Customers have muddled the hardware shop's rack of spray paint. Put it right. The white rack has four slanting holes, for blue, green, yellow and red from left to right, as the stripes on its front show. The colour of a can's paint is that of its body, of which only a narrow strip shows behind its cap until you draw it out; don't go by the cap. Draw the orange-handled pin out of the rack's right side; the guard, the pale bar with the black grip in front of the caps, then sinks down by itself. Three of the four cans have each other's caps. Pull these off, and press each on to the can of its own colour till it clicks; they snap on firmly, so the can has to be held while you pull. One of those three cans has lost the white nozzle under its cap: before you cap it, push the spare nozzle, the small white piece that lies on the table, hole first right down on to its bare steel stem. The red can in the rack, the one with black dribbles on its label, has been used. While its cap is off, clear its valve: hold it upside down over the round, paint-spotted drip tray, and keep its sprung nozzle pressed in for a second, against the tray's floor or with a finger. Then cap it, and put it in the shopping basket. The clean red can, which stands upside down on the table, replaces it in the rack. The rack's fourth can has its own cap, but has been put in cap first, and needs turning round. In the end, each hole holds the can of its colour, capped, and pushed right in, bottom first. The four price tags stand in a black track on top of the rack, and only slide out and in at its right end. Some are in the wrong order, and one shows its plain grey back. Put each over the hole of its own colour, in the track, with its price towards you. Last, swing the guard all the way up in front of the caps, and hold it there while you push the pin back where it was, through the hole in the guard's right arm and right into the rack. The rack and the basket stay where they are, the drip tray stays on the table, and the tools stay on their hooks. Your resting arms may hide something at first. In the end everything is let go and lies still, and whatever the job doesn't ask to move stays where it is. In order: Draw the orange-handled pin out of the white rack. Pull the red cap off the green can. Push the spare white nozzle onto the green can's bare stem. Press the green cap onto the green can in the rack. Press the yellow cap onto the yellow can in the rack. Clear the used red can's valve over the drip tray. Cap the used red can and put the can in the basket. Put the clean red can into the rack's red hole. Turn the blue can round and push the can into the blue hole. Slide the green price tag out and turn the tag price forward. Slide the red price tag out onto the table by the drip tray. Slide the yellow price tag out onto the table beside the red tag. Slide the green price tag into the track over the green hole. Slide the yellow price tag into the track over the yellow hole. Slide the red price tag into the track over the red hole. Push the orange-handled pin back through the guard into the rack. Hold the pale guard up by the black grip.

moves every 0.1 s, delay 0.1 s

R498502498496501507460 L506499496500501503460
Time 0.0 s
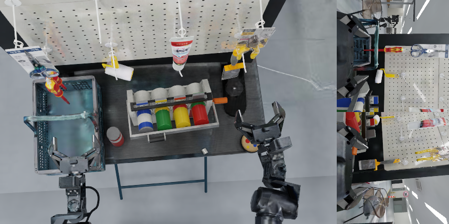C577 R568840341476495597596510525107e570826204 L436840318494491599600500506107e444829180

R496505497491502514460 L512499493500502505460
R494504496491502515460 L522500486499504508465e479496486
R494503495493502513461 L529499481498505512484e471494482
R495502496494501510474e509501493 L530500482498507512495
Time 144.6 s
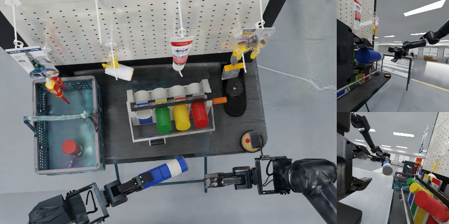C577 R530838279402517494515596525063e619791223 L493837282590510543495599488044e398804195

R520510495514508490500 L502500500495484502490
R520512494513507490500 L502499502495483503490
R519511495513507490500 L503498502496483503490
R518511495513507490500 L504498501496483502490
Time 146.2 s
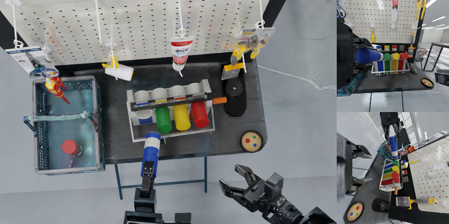C577 R548852286431537562572527564063e633786197 L492837290505539592502592461044e438828178

R504517500509505493500 L505498505497488501490e530503519
R504513501508505494500 L502498505498489501490e520500523
R502510498504503497500 L504495504500495501490
R502509499503502498500 L504496502
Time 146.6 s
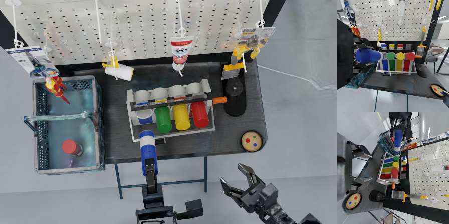C577 R550856288439534572578512561063e631791195 L492838291488543590506590458044e450829184

R504510501505503496500 L501498501
R503511500506504495500 L501498501e492498515
R503511500506504495500 L501498500e490498518
R502509499504502497500 L501496502
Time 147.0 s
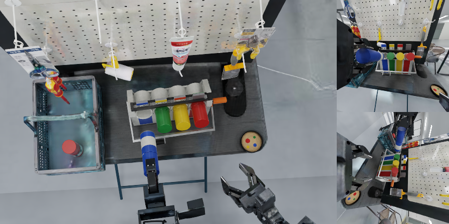C577 R551858289444530577581502558063e629794194 L492838291488543589507590457044e450829187

R501506498 L501497501
R500504497
R500504497
R500504497
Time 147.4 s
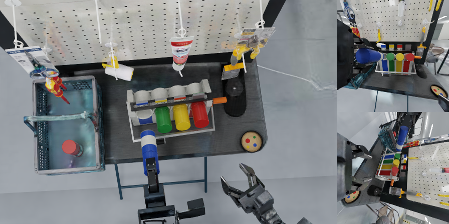C577 R551859289445529579582500557063e628795194 L493837292488543590507590458044e448829189

R500504497
R501503498
R501503498
R501503499
R501503499
R501502498
R500502498
R500502499
R501502499
R501502499
R500502499
R500502499
R501502499
R501502499 L499504506501499501490
R501502499 L497507512
R501502499 L497511519501499500490
R501502499 L495511524e496496521
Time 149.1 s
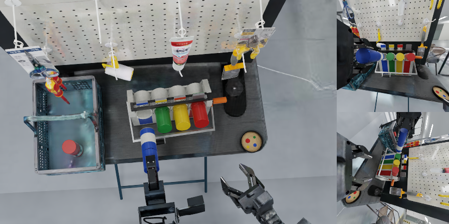C577 R551860289445529579582500557063e628795194 L492839295487541590506591459044e448829191

L495511524e495495524
L496506522
L498504514
L498505511
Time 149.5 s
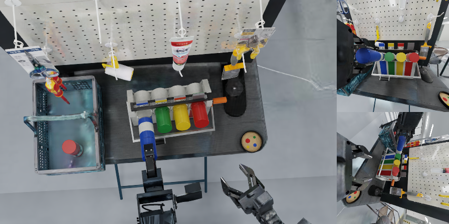C577 R551860289445529578582500557063e628795194 L491843303487541590507591460044e448827198

L499505511e497496513
L499503508e495496513
L499500508
L499502507
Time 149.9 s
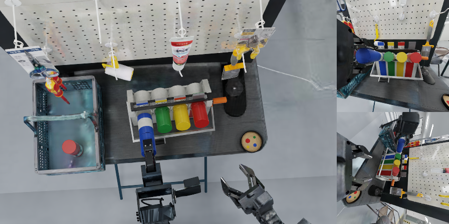C577 R551860289445530578582500557063e628795194 L490845307487541590507591460044e447826201

L498503507
L498503507
L499503507
L500503507e497496510
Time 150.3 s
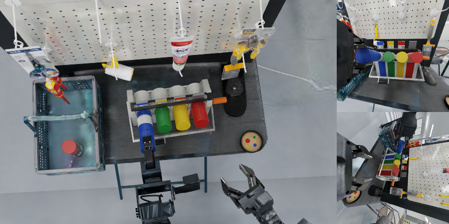C577 R551860289445530578582500557063e628795194 L490846309487541590506591460044e447826203

L499502505e496496511
L500500503
hold
hold
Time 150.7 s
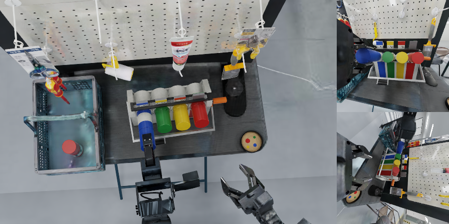C577 R551860289445530578582500557063e628795194 L489846311487541590507591460044e446825205

hold
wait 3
R496493501499502500489 L499504508
R492487503498503500489 L498508517
R485475506498504500492 L496508518
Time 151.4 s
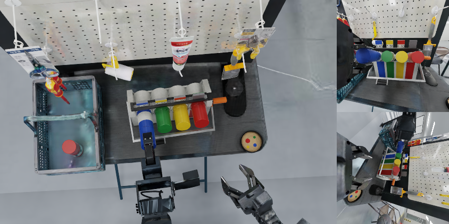C577 R551859288447531579583500555057e629795194 L490848313487541590506591460044e447825206

R483467510498506499500 L496506516
R481465510498506500500 L497506514e500495512
R481468516498506500500 L497505513e499494513
R481471522498507500500 L498504513
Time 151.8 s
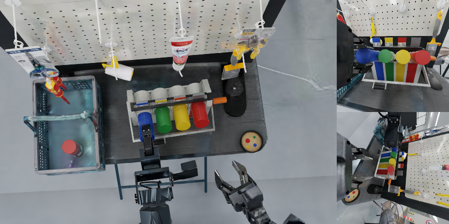C577 R546850292456537582588501547052e629793197 L488851319487541590507591460044e448823209

R480471524499506500500 L498505511
R481477528499506501500 L498503508
R483482534498506501500 L498502506
R484485537498507500500 L499503506e498495510
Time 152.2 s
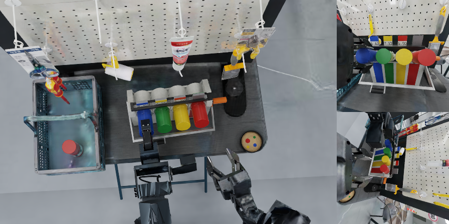C577 R540843301465542584593501538052e625797204 L488852323487541590506591460044e449822212

R489486526500504500500 L499502504e497495510
R487487525500503501500 L499499502501500502521
R489492531498506500500 L500499501501500501521
R485487537498507500500e468515526 L500500501500500500519
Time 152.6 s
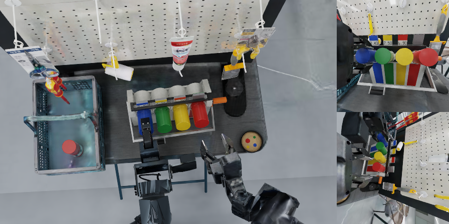C577 R537841310471544585595500532052e618801211 L488853324486540590506591460045e448821214

R487488525499504501500 L500502500499500500507
R487488525499504502500 L499502499e495497506
R488493530497506500500 L500502499e495496506
R486487535498507500500
